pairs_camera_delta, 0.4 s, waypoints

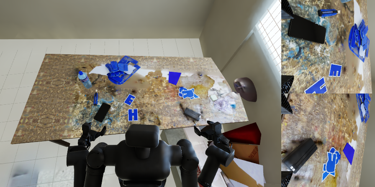R 454 230 1168, -28 -38 88, 93 -32 16, 105. L -325 241 1185, 21 -39 90, 97 21 -14, 105. Camera 1311, -1 -47 -88

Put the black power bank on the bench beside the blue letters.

R: position x=+5 y=-10 z=+17 rotation rx=-4.1 ry=+0.2 rz=-6.1 grip=-7
